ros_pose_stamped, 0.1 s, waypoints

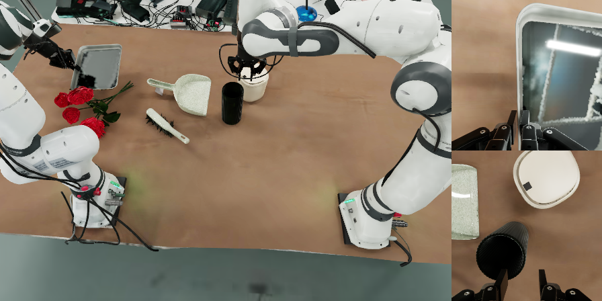R 412 -24 274, -1 0 -100, 2 -100 0, 42. L 515 734 154, 9 -43 -90, 11 -89 44, 7. Camera -289 14 1030, 45 2 -89, 7 -100 1
right_pose: {position: {x: 0.4121, y: -0.0238, z: 0.2743}, orientation: {x: -1.000, y: -0.012, z: 0.003, w: 0.001}}
right_gripper: {position: 0.0419}
left_pose: {position: {x: 0.5150, y: 0.7340, z: 0.1544}, orientation: {x: 0.972, y: 0.065, z: 0.030, w: 0.226}}
left_gripper: {position: 0.0072}

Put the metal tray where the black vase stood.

right_pose: {position: {x: 0.4118, y: -0.0238, z: 0.2751}, orientation: {x: -1.000, y: -0.012, z: 0.002, w: -0.002}}
right_gripper: {position: 0.0422}
left_pose: {position: {x: 0.5106, y: 0.7842, z: 0.1277}, orientation: {x: 0.966, y: 0.057, z: 0.017, w: 0.250}}
left_gripper: {position: 0.0002}
